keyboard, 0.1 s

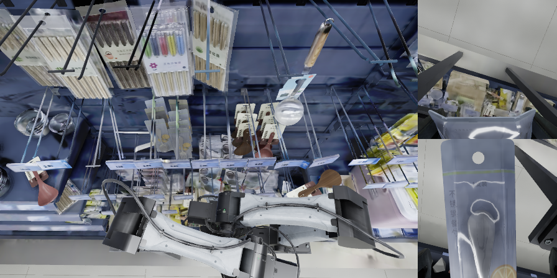R 44 790 102, 1 99 -14, 94 4 33, 93. L 85 759 -18, 2 98 -22, -94 -5 -33, 62. Camera 1707, -1 87 49, 100 1 0

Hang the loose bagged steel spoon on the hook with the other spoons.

R> f3 L> x5
